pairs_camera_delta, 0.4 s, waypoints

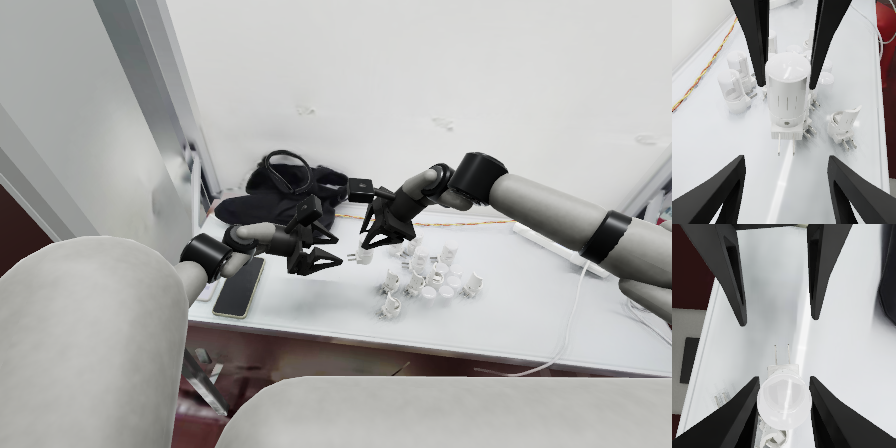R 59 29 649, -58 59 56, -6 -72 69, 31. L -3 53 662, 90 20 40, 14 72 -68, 52. Base. Camera 645, 1 -70 -72

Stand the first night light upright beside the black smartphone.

R: grip=-11 | L: position x=+45 y=+5 z=+15 rotation rx=-0.1 ry=+0.0 rz=-0.2 grip=+1
